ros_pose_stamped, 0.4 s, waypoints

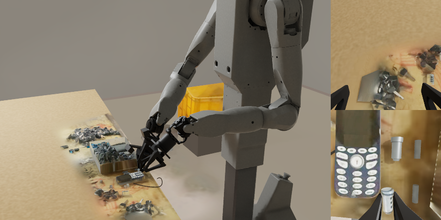R 534 20 25, 34 4 -94, 12 -99 0, 14. L 595 279 187, 79 7 -61, -2 -99 -14, 89. Base. Head 0 57. Camera 941 1515 874, -31 -89 -34, -94 33 0
right_pose: {position: {x: 0.5341, y: 0.0205, z: 0.0255}, orientation: {x: -0.983, y: -0.058, z: -0.176, w: 0.010}}
right_gripper: {position: 0.0143}
left_pose: {position: {x: 0.5946, y: 0.2791, z: 0.1872}, orientation: {x: -0.895, y: 0.043, z: -0.439, w: 0.059}}
left_gripper: {position: 0.0891}
base: {forward: 0.0000, left: 0.0000, turn_left: 0.000}
head: {pan: 0.000, tilt: 0.994}

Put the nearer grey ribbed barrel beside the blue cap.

right_pose: {position: {x: 0.5336, y: 0.0175, z: 0.0823}, orientation: {x: -0.983, y: -0.047, z: -0.175, w: 0.007}}
right_gripper: {position: 0.0000}
left_pose: {position: {x: 0.5941, y: 0.2795, z: 0.1866}, orientation: {x: -0.895, y: 0.043, z: -0.440, w: 0.059}}
base: {forward: -0.0002, left: 0.0000, turn_left: 0.000}
